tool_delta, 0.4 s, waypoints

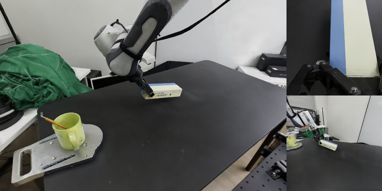R 35 394 624, 53 82 22, 43 -3 -90, 72. Camera 471, 1 56 83, 100 -2 0

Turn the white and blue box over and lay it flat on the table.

R465477536502520503460
